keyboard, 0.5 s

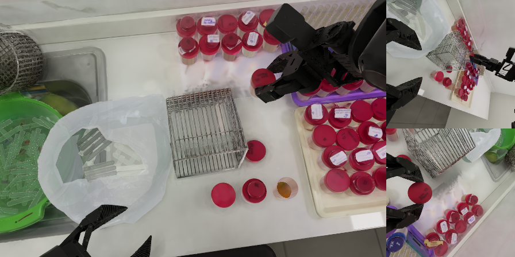R 156 700 343, -39 89 23, 50 0 87, 49. L -102 674 38, 62 53 58, 68 0 -73, 68. Camera 829, 0 95 32, 100 0 0

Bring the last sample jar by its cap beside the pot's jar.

R> d16 r20 s137 q3 x11 L> x1
